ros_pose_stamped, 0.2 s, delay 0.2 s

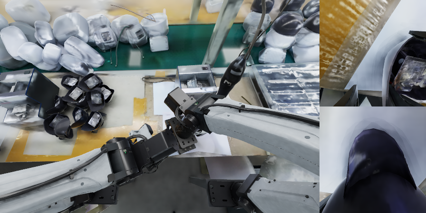R 175 -45 31, -11 26 -96, -93 -38 1, 79. L 136 -7 41, 25 -38 -89, 58 -68 46, 29. Camera 63 2 543, 44 2 -90, 1 -100 -2
right_pose: {position: {x: 0.1751, y: -0.0450, z: 0.0309}, orientation: {x: -0.822, y: 0.552, z: 0.120, w: 0.077}}
right_gripper: {position: 0.0793}
left_pose: {position: {x: 0.1363, y: -0.0072, z: 0.0409}, orientation: {x: 0.914, y: 0.329, z: 0.055, w: 0.230}}
left_gripper: {position: 0.0291}

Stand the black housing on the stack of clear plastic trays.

right_pose: {position: {x: 0.1762, y: -0.0468, z: 0.0309}, orientation: {x: -0.822, y: 0.552, z: 0.116, w: 0.076}}
right_gripper: {position: 0.0733}
left_pose: {position: {x: 0.1241, y: 0.0245, z: 0.0983}, orientation: {x: 0.912, y: 0.325, z: 0.040, w: 0.247}}
left_gripper: {position: 0.0295}
